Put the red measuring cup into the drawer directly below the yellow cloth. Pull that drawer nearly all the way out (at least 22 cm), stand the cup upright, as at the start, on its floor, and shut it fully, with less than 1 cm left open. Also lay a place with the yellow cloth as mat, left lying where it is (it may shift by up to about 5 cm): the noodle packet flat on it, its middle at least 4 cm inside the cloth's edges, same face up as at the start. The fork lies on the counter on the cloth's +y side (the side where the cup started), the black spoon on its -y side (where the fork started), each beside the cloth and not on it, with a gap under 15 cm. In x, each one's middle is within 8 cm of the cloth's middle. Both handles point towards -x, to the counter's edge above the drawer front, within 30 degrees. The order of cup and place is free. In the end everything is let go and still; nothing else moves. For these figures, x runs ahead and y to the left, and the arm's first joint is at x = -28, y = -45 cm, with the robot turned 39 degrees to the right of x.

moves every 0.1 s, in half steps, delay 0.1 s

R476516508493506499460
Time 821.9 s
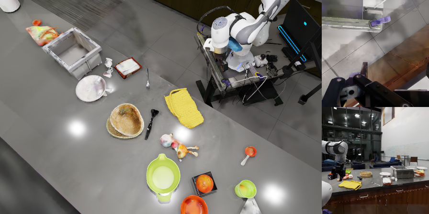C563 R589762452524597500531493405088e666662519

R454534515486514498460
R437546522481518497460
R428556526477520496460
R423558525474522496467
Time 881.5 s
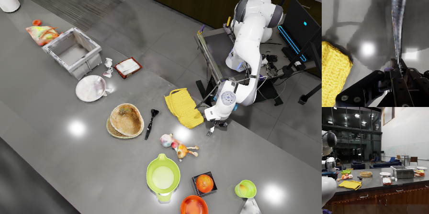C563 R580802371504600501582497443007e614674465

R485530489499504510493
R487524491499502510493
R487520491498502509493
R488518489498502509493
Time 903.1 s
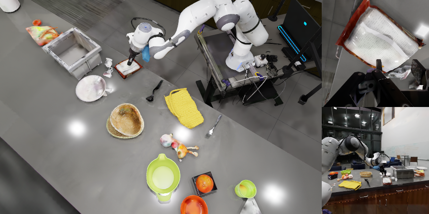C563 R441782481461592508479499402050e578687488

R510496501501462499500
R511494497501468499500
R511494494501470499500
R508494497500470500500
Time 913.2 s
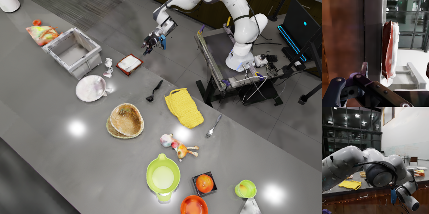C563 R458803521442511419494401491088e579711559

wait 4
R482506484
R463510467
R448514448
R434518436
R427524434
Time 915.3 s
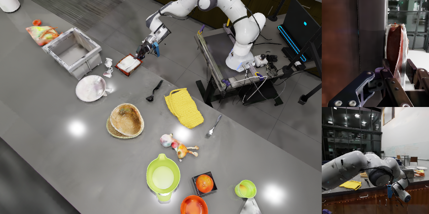C563 R445806505442511419493401491026e571717551

R496498499500500503474
R497468497501500501474
R497438497501500501474
R498404496
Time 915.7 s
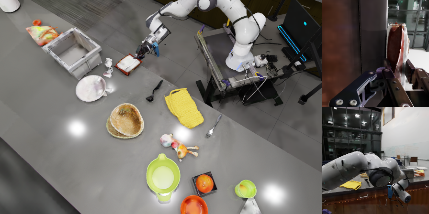C563 R444805505441511420493401492026e571717551

R501376496
R511398497
R521434497
R528470499
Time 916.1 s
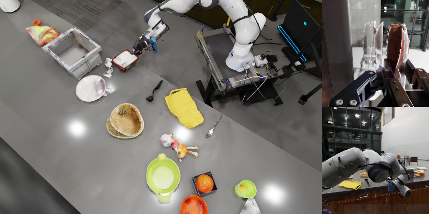C563 R441792505441509420495400492026e572712550

R528490499
R526494501
R523492502
R520488502
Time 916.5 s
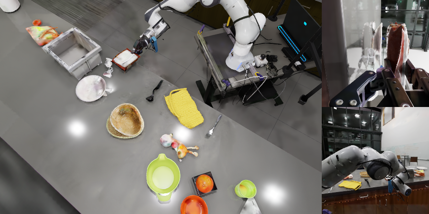C563 R442791505441510420494401492026e573709550

R514488499
R508490497
R504494496
hold
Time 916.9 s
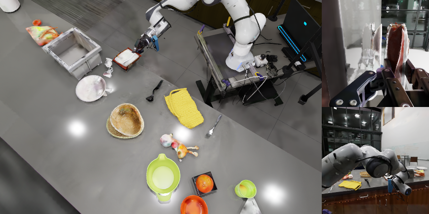C563 R445789505442512420493401491026e574706550

hold
R497504500
R496504502
R496504502
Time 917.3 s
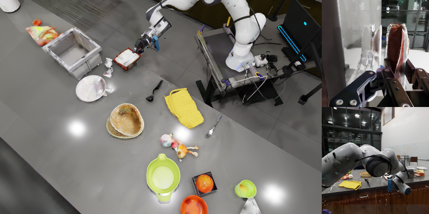C563 R445789504442512420493401491026e575705550

R496504502
R496504502
R496504502
R496504502
R496504502
R520480478500498500490
R544458451504496498490
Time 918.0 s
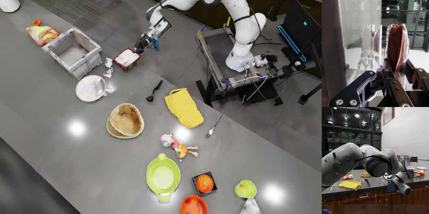C563 R445789504442511420493401491026e575704549

R571434427505492497490
R593416412510492495490
R599416417512492492490
R600428428515494492490
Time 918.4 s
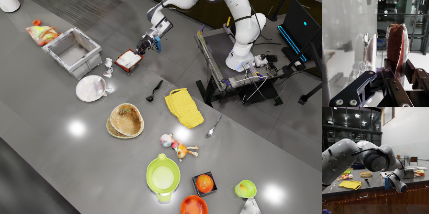C563 R451782494444510418494401491026e578698547

R596442438515494492490
R593454444514496494490
R591462444511496494490
R589466443511496494490
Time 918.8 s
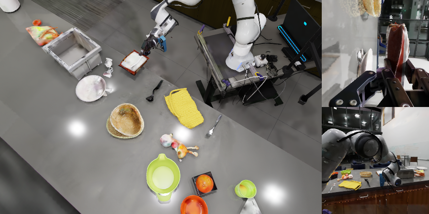C563 R462773483447515416492401486026e585684540

R588470442514494494490
R586472440514494494490
R586476440515494495490
R586480437517494493490
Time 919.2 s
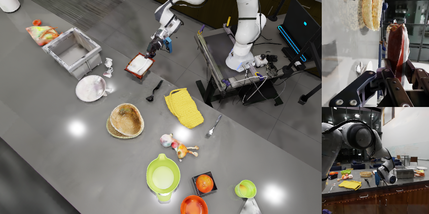C563 R473769473451519415491402483026e591676534

R586488435517492493490
R586494432517492493490
R583496435517492493490
R581500433517492493490
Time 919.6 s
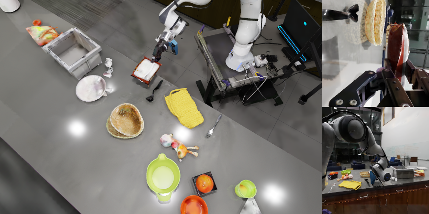C563 R483769463455525414489403478026e597670527

R581500433517492496490
R577502438517494496490
R579502436517494496490
R579502436517492496490
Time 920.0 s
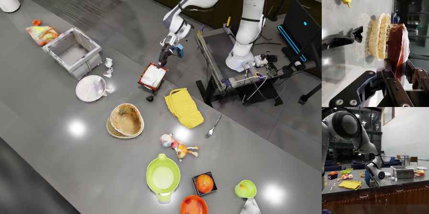C563 R494771453459530414487405473026e601666520

R577502438517492496490
R577502438515492498490
R576502436514494496490
R573502439514494496490
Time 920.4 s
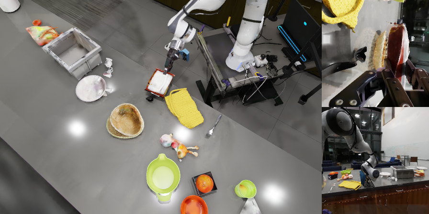C563 R504773443463535414487406467026e606663513

R575502438515492498490
R576502436515492498490
R573500439515492498490
R575500438514492496490
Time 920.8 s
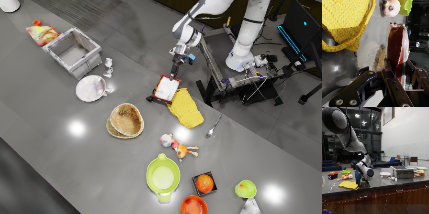C563 R514775433468540414486408462026e611661508

R573500437515494495490
R570500440515494495490
R570500440514494494490
R570498440514494494490
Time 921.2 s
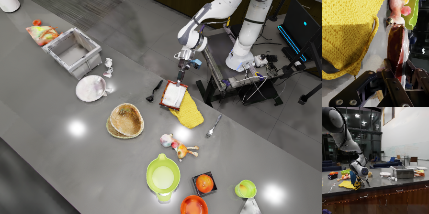C563 R524777424472545415487411457026e615660503

R566504438514496494490
R562512437514496494490
R545528447510498495490
R527542455505498497490
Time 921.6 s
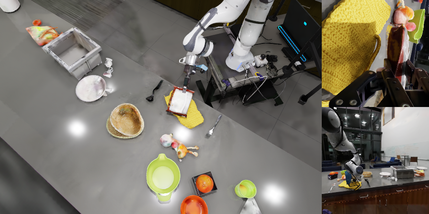C563 R533780416476550417487413452026e617660500

R511548470
R499550480
R489534485
R482516487e450516520
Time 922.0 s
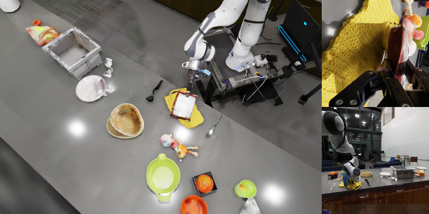C563 R537787413477552418486415450026e612661501

R484514494500500500538e460514518
R489514501500500500538
R492522509500500500538
R496528513500500503529
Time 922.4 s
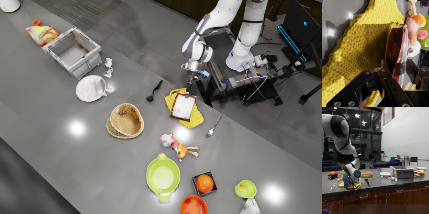C563 R537790413477552418486414450043e606663503

R498530514500500503521
R499528516500500500512
R501524514
R499514507
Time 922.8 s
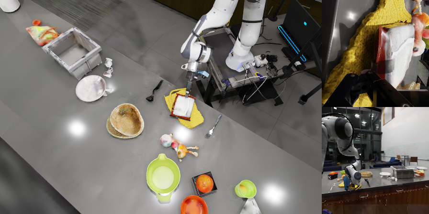C563 R537794416477552418486414450064e603665504

R500512506
R500512506
R500512508
R502514510
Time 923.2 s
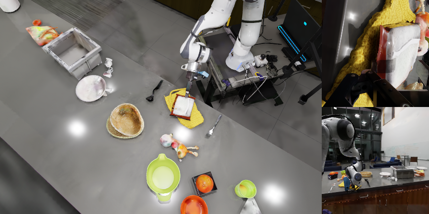C563 R537797417477552418485415450064e601666506

R500512508
R502506504
R499502501
hold
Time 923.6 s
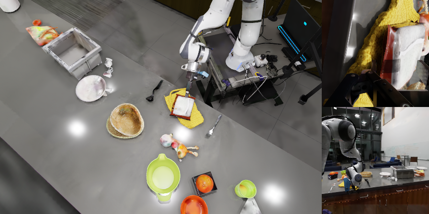C563 R537798418477552418485415450064e600666506

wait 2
R507498528
R516496554
R522482577
R530468592
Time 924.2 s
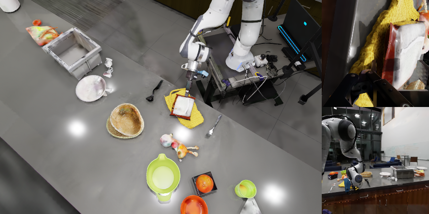C563 R537798422476550417485414452064e602665507

R536422586
R539380570
R559372563507496498524
R580380564513496498524
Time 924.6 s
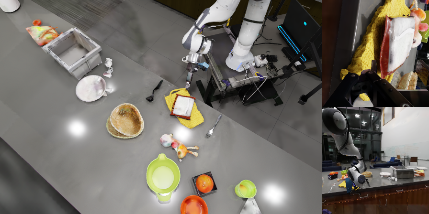C563 R539788432476546415485411456067e618660503

R568414553516498501521
R549442538514498502513e672508431
R535464521511498499500e611510460
R527482508507498495500
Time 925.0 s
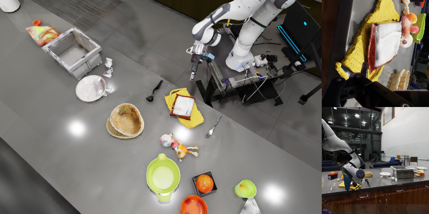C563 R545778439474550417488413452088e640658492

R521492503503498494500
R518496500503496494500
R514496499503498494500
R508496500
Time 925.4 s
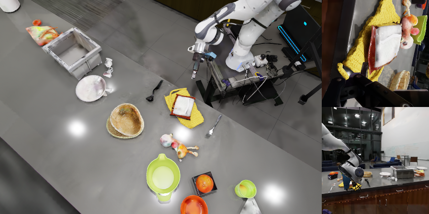C563 R547778439476551417487414451088e645659491

R504496498
R501496499
hold
hold
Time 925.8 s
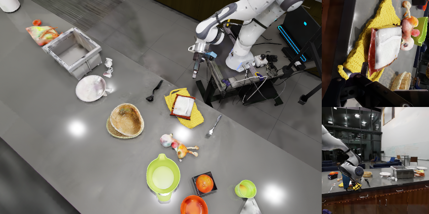C563 R548777439477552418486415450088e647659490

hold
hold
hold
hold
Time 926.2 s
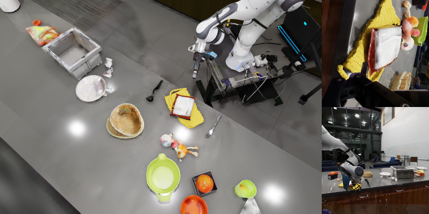C563 R548777439477552418486415450088e648659490

hold
hold
hold
hold
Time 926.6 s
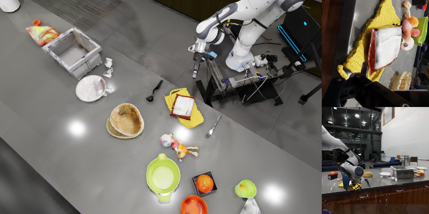C563 R548777439477552418486415450088e648659490

hold
hold
hold
hold
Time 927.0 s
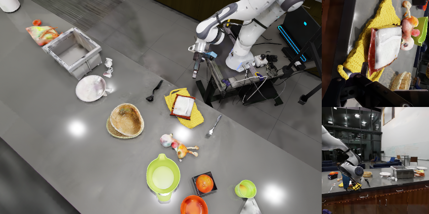C563 R548777439477552418486415450088e648659490

done
